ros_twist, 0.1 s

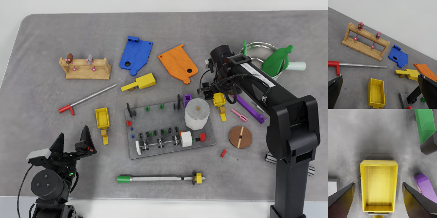R 439 -159 26, 18 4 -98, 21 -98 0, 55. L 245 293 143, 99 0 -17, 8 -89 44, 88. Camera -1 2 866, 41 4 -91, 2 -100 -3

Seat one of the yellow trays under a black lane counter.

right_twist: {linear: {x: 0.002, y: 0.001, z: -0.019}, angular: {x: 0.00, y: 0.00, z: 0.00}}
right_gripper: {position: 0.054}
left_twist: {linear: {x: 0.000, y: 0.000, z: 0.000}, angular: {x: 0.00, y: 0.00, z: 0.00}}
left_gripper: {position: 0.088}
